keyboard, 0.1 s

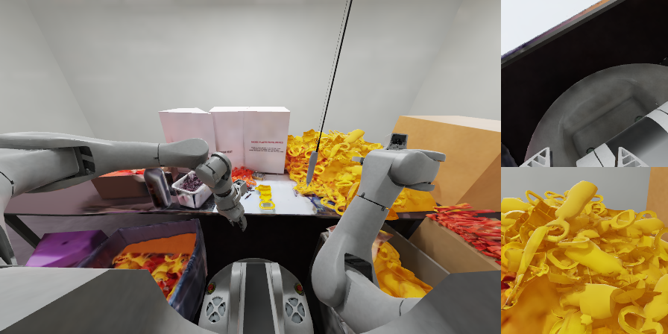R 518 265 557, 45 34 82, 88 0 -48, 119. L -51 513 434, 15 96 23, 84 0 -53, 44. Base. Camera 573, 0 46 89, 100 0 0

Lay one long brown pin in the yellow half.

L> x1 B 5 0 0.0
